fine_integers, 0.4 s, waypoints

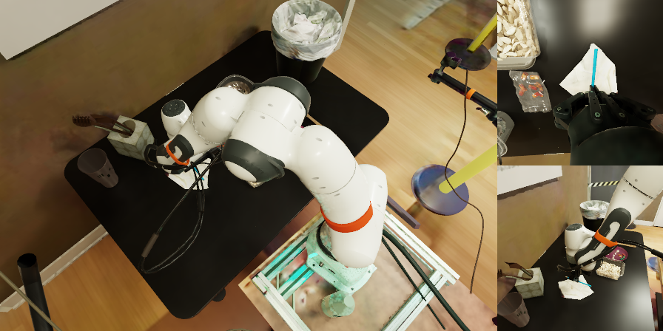R 561 162 66, 0 0 -100, 5 100 0, 6. Camera -17 362 1152, 35 -30 -89, -64 -77 0
56108,16241,6622,735,31393,60,599

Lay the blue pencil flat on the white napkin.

57044,16606,2269,1302,31339,0,0
